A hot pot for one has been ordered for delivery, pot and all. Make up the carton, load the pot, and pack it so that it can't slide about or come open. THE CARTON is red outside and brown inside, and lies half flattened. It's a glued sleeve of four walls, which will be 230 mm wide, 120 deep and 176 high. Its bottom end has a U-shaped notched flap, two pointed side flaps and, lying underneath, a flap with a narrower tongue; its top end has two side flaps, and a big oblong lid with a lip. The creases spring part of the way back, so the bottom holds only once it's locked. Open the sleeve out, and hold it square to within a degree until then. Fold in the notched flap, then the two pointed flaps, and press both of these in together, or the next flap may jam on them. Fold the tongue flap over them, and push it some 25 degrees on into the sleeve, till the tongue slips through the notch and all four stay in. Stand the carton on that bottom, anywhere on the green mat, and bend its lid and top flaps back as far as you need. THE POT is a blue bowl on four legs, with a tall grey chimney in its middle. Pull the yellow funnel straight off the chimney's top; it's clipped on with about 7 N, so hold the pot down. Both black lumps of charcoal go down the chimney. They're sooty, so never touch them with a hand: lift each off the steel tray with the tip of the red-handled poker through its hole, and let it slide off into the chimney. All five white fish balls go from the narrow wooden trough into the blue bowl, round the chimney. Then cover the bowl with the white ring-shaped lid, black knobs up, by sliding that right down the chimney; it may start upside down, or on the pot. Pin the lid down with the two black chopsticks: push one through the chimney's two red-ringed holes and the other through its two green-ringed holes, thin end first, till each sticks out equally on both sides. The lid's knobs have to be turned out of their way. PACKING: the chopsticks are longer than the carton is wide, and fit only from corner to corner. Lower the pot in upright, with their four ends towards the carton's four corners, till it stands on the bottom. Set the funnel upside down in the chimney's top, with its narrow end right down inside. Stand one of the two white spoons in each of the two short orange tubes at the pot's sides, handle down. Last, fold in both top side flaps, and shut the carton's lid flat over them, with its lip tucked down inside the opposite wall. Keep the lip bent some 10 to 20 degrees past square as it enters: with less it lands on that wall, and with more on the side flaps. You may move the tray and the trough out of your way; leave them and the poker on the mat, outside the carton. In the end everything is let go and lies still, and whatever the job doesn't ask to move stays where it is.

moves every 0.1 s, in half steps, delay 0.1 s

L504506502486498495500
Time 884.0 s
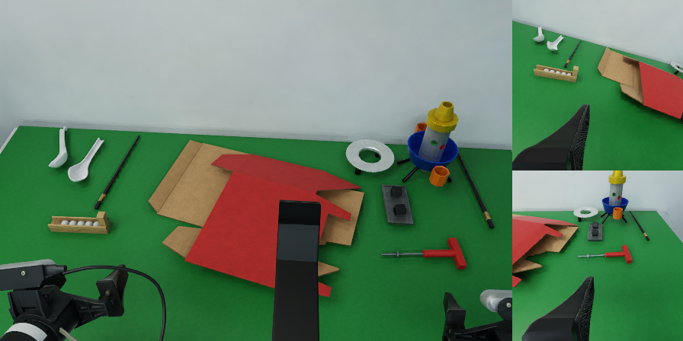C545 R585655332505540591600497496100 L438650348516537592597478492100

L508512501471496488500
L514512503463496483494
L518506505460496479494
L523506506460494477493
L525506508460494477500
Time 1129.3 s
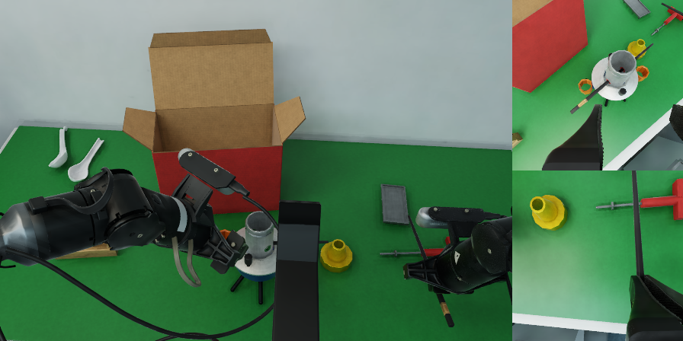C545 R571662345493594535600506503006 L487638356539579548574505433074

R446508446502476500495
R444508446502472502495
R442506444502470502495
R448508452502472502495
R448506450502470500495
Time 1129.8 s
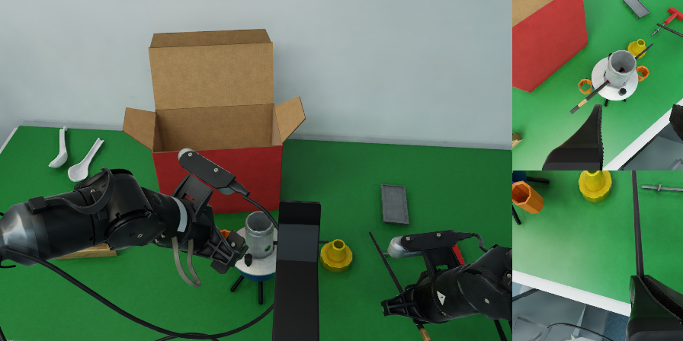C545 R559661335483592536597508525006 L487638356539579548574505433074

R444504448502466502495
R454504453502470500495
R452502451500472502495
R450500447500470502495
R457500455500474502495
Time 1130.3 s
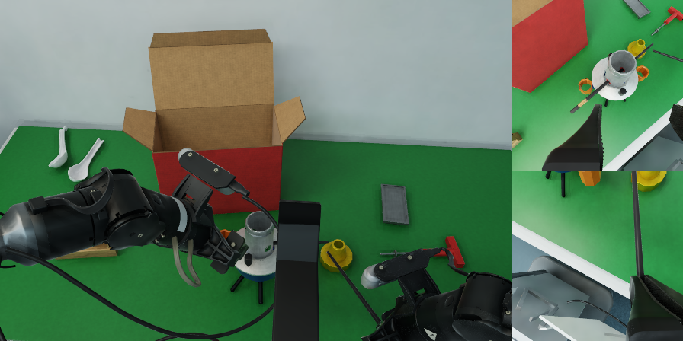C545 R549660327474590534589509544006 L487638356539579548574505433074

R457494463502478504495
R456488469502484504495
R460486477502488506495
R466490498502494504495
R475496514
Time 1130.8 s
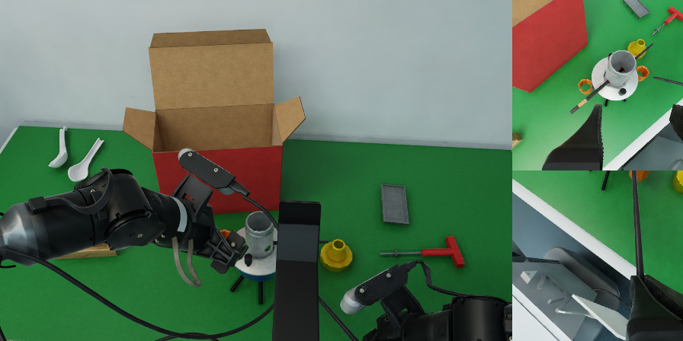C545 R540658320465588531582513556006 L487638356539579548574505433074

R475498520
R478502522
R481504519
R483506517
R483506517
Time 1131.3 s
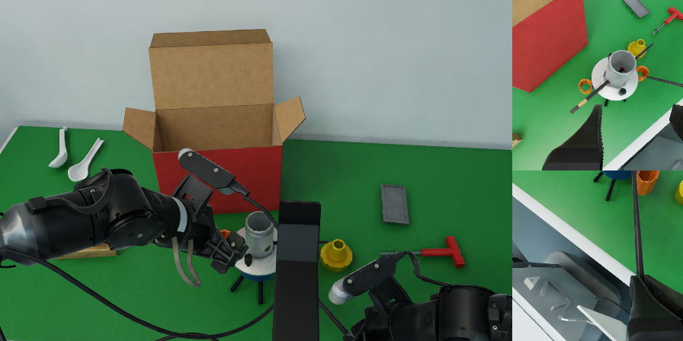C545 R537657323464588532581512557006 L487638356539579548574505433074

R483506517
R485506515
R489506511
R492506507
R494506504
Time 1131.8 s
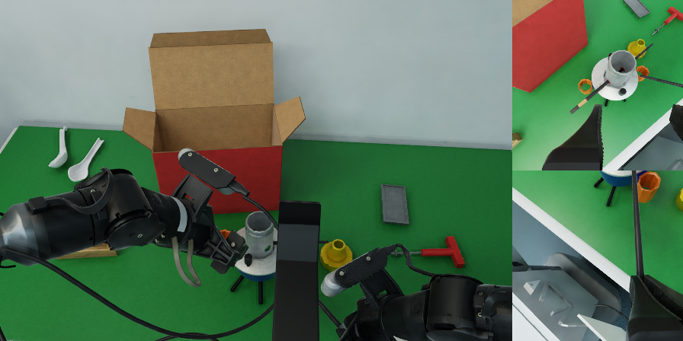C545 R535656326464588532581512557006 L487638356539579548574505433074

R494506502
R494508502
R494508502
R494506502
R494506502
R494508502
R496508502
R496506502
R496508502
R496508502
R496508502
R496508502
R496508500
R494508500
R496506500
R496504500
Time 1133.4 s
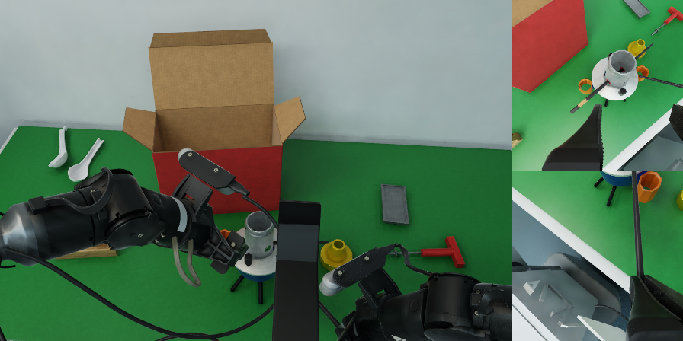C545 R535657326464588532581512557006 L487638356539579548574505433074

R496504500
R496504502
R496504502
R496504502
R496504500
R496504500
R496502500
hold
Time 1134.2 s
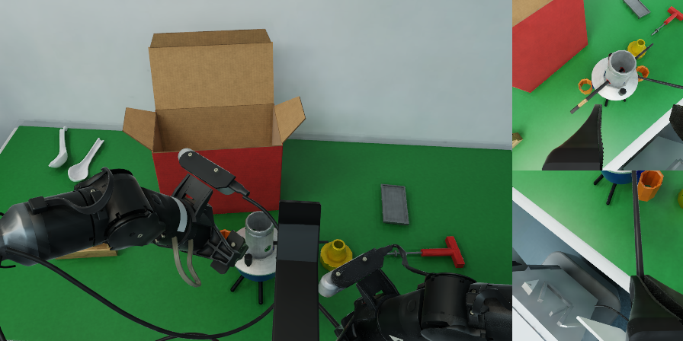C545 R535658326465588531581512557006 L487638356539579548574505433074

hold
R494502504
R492502507500498500495
R491502511
R493502511
R493500511
R491500511
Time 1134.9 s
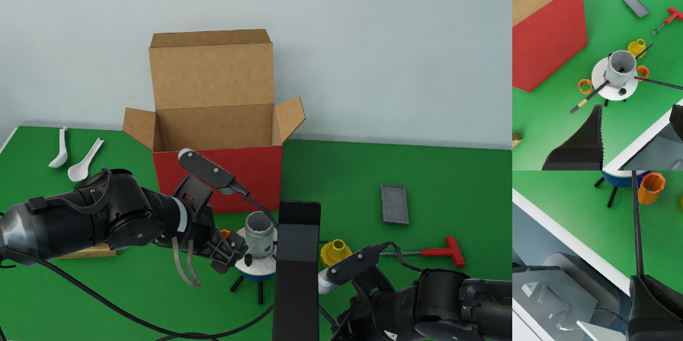C545 R533658328465588531581512558006 L487638356539579548574505433074

R491500511500498502495
R493500511
R494500506
R496500504
hold
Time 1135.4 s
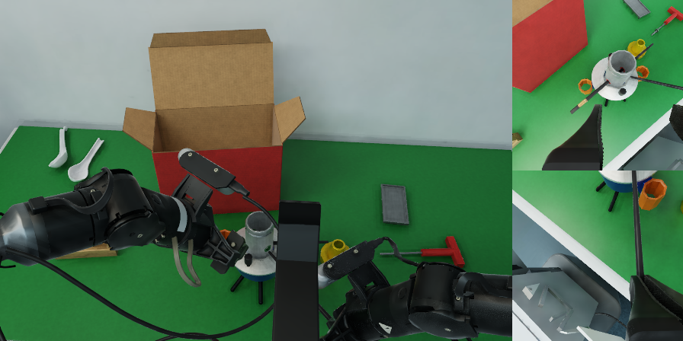C545 R532658329464588531580512559006 L487638356539579548574505433074

hold
hold
hold
R498502502
R496500504498502498495
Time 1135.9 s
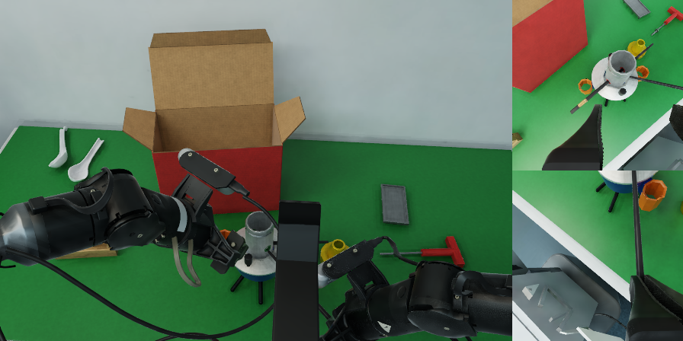C545 R532658329464588531580512559006 L487638356539579548574505433074

R495500508
R495500510
R495502510
R493502511
R491502515
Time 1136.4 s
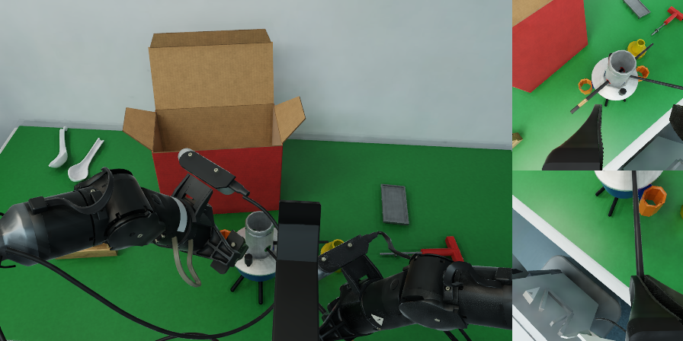C545 R530657332465588531581512558006 L487638356539579548574505433074

R487502519
R485502521
R485502521
R485502519
R485502519
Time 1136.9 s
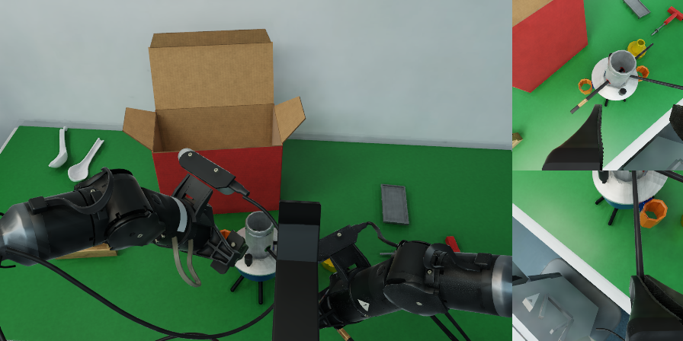C545 R527657336465588531581512558006 L487638356539579548574505433074

R487502519
R489504517
R491504513
R491502513
R491502513
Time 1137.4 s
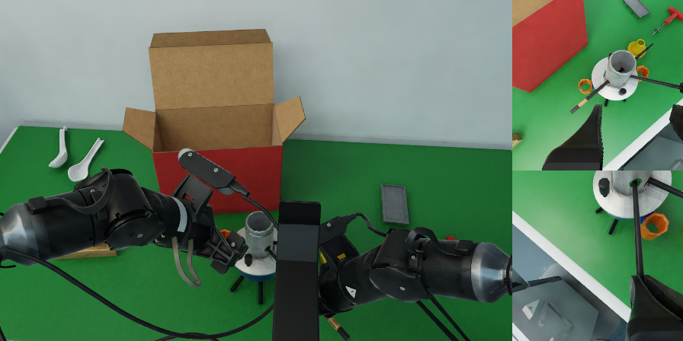C545 R525657340465588531581512558006 L487638356539579548574505433074

R491504513
R494504506
hold
hold
hold
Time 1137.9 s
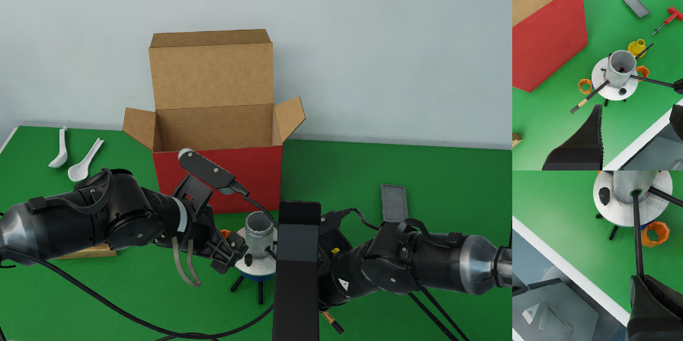C545 R523657342465588531581512558006 L487638356539579548574505433074

R502504498
hold
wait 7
R493502511 L491500491
R484500525502498500495 L482500479
R477502536 L474502472
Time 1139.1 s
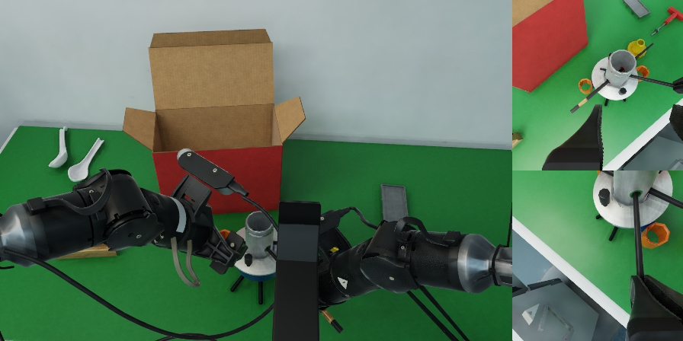C545 R522657343465588531581512558006 L487637355539578549574504433074

R473500540 L472504468
R471500540 L478504478
R471500540 L487504487
R480500528 L494502494
R484500523 L496502498
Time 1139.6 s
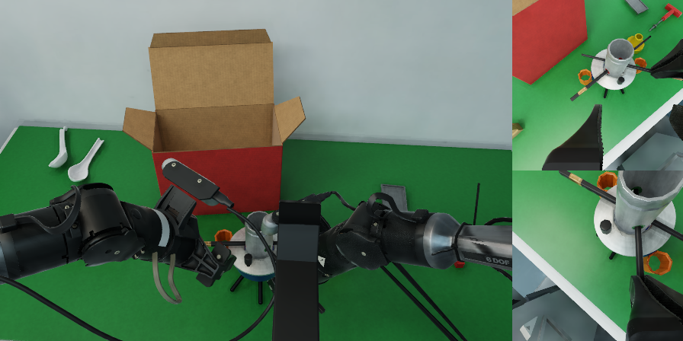C545 R517658351464588531580512559006 L483637351539578548575504433074

R484500523 L498502498
R484500523 L498502498
R489502515
R493502511 L498502498
R495502510 L498502498
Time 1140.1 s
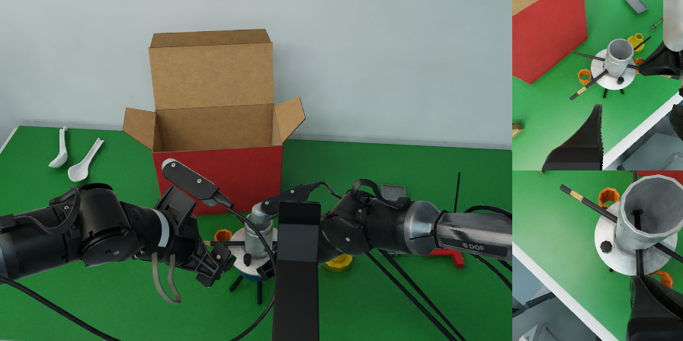C545 R514657356464588532580512559006 L483638351539578548575504433074

R493502511
R493502511
R493502513
R493502511
R496502504
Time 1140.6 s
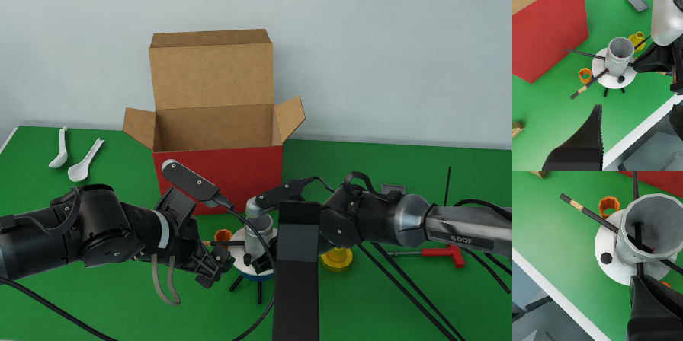C545 R512657358464588532580512559006 L483638351539579548575504433074

hold
R502502498498502498515
R502502498498502498515
R504502498498502498511
R502496500
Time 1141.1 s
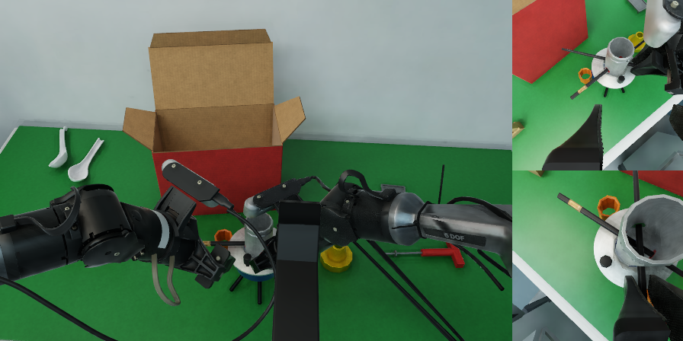C545 R512659359465589531580511559019 L483638351539579548575504433074

R502494500
R502494500
R500494500
R500494500
R502492500
R502492500
R502492500
R502492500
R502492500
R500492500
R500492500
R500492502
R500492502
R500492502
R500492502
R498492502
R498492502
R498492502
R500492502
R500492502
R498492502
R498492500
R498492500
R500492502
R500492502
R500492502
R500492502
R498492502
R498492500
R498492502
R500494502
R508472493
R515452485
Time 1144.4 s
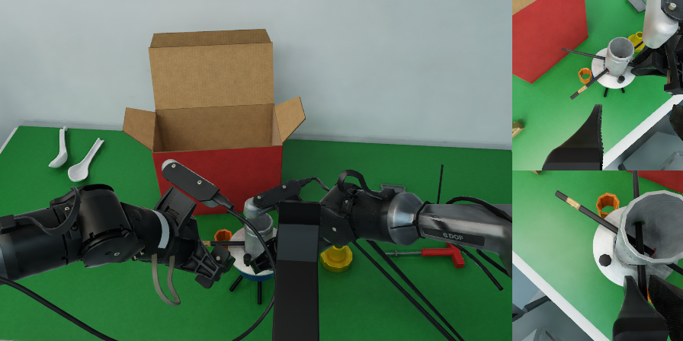C545 R512658358466589530580511558019 L483638351539579548575504433074

R543452483502502500505 L515504519498504504500
R565462485504504500505 L529508540495506508500
R557482490 L529504538496506506500
R566506497500506494510 L533506536496508502500
R574518503499508492510 L533506536496510500500
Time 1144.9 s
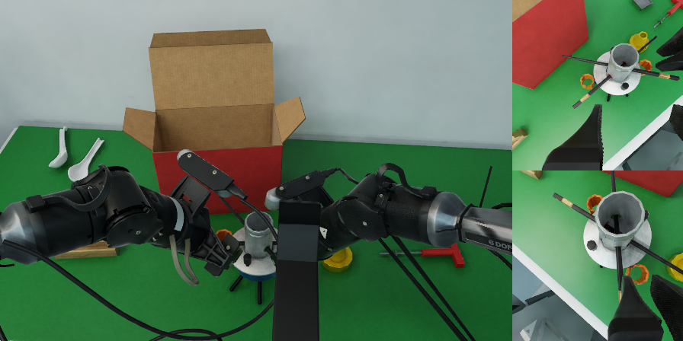C545 R521651356467588533582510557028 L486639356536581546572507431074

R585524506499510492505 L537504541496512500500
R581532516497510490510 L539504543496512500500
R574536529497510490510 L539504545498512498500
R563536534499510492506 L537504541500512496500
R544530527500506494500 L528502532500508496500
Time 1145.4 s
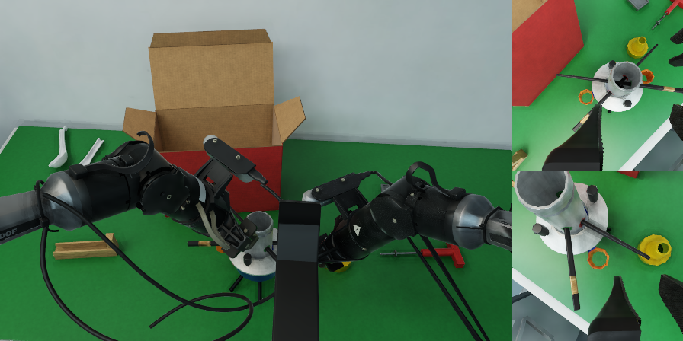C545 R535656359475591533586506550042 L493640364538583541567506426074

R530530528498504494509 L517500519
R520526531498504496509 L511498509
R517522535 L506498506
R511514535502502498500 L504498506
R506510532 L504498506
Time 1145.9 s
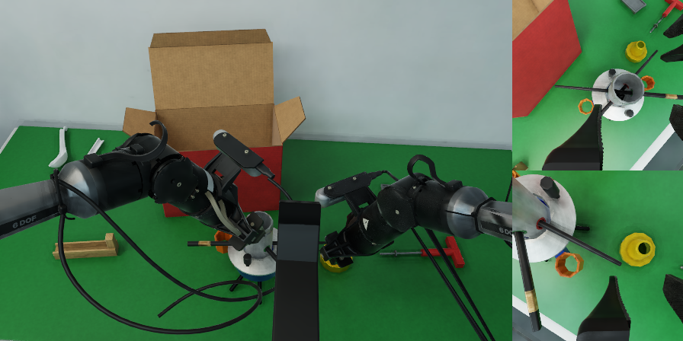C545 R541661365479593532588503547051 L495641366539583539564506424074

R506510526 L504498506
R506508524502502500500 L504498506
R506508524 L504498506
R504508524502502500500 L504498504
R504506522 L504498502
